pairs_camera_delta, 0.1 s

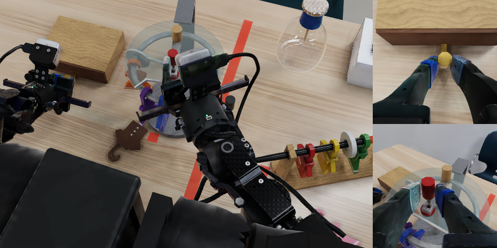R -18 -99 704, -35 -75 56, 93 -32 15, 14. L -235 -85 913, 21 -34 92, 96 26 -13, 15. Camera 800, 0 -45 -89

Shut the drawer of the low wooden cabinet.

R: position x=+0 y=+3 z=+2 rotation rx=-0.2 ry=-0.1 rz=+0.1 grip=-14 | L: position x=+0 y=+0 z=+0 rotation rx=+0.0 ry=-0.1 rz=+0.0 grip=-15
